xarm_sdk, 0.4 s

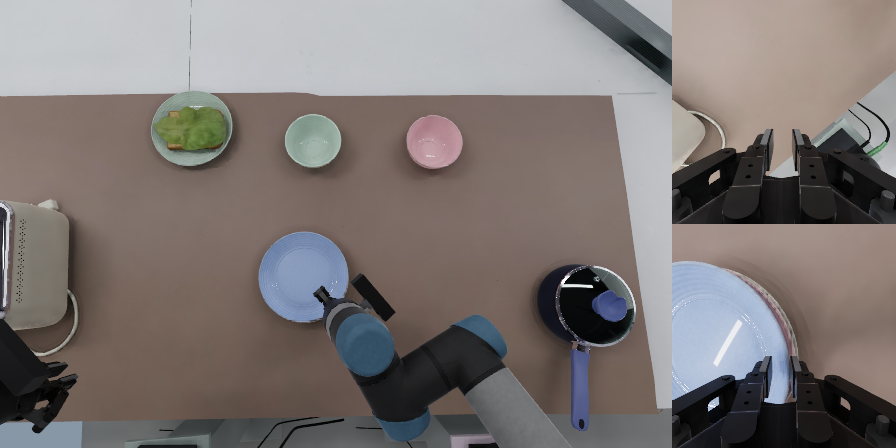R 412 1 68, 15 16 -98, -73 -65 -22, 18. L 322 405 300, -3 -1 -100, -67 -74 3, 18. Camera 444 3 869, 18 -1 -98, 0 -100 1
right.set_servo_cartesian([412.4, 0.7, 67.7, -167.5, 1.3, -48.2])
right.set_gripper_position(177)
left.set_servo_cartesian([321.8, 405.0, 299.7, 178.5, 1.1, -42.0])
left.set_gripper_position(184)

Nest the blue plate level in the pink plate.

right.set_servo_cartesian([408.3, -1.7, 83.6, -170.0, 1.1, -48.5])
right.set_gripper_position(176)
left.set_servo_cartesian([321.8, 405.1, 299.7, 178.6, 1.1, -42.0])
